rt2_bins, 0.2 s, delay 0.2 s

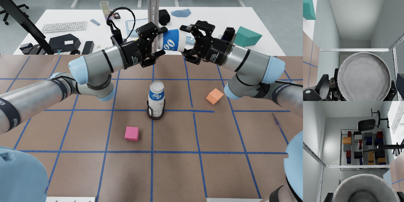R 636 -95 428, 49 87 0, -1 0 -100, 80. L 622 -46 428, 51 -86 0, 0 0 100, 88. Camera 201 0 734, 49 0 -87, 1 -100 0

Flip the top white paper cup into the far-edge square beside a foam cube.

0 128 128 128 128 128 128 23 122 187 128 128 128 128 0
